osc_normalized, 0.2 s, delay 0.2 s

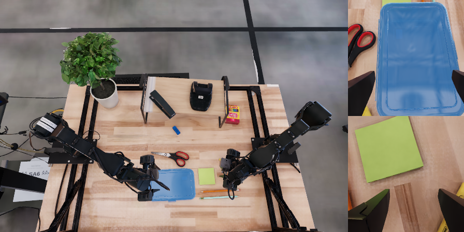R -105 -224 39, 5 43 -90, 97 -24 -6, 48. L -153 75 119, 0 -61 -79, -100 1 0, 79. Camera -291 14 1051, 42 -1 -91, -1 -100 1

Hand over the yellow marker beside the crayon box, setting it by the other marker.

[0.029, -0.045, 0.008, -0.106, 0.039, -0.120, 0.20, 0.000, 0.000, 0.000, 0.000, 0.000, 0.000, -1.00]
